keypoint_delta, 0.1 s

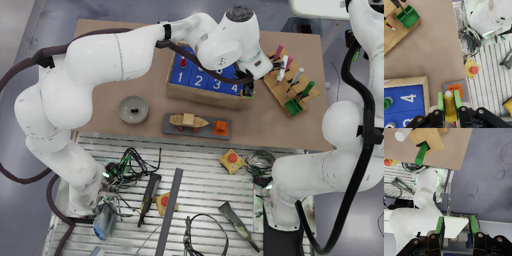R 541 771 554, 8 87 -48, 98 2 20, 41. L 214 905 497, 25 96 -13, -16 -9 -98, 14. Camera 1162, 1 93 37, 100 -1 0

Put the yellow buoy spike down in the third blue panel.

R500500500505500501496500499 L472518530533489501531487473
